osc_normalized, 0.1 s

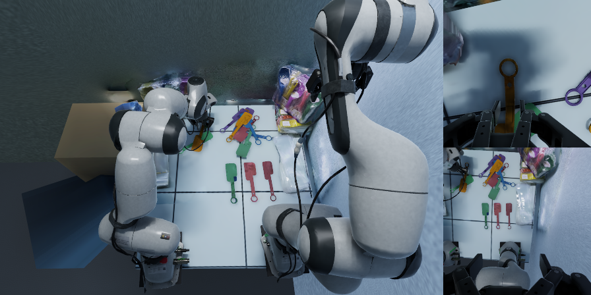R 271 -321 614, 0 0 -100, 0 -100 0, 90. L 590 68 20, -3 0 -100, -24 -97 0, 36. Camera -171 4 1183, 48 -2 -88, -7 -100 -1

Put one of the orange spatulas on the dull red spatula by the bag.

[0.000, 0.000, 0.000, 0.000, 0.000, 0.000, -1.00, 0.000, 0.000, 0.000, 0.000, 0.000, 0.000, 0.21]
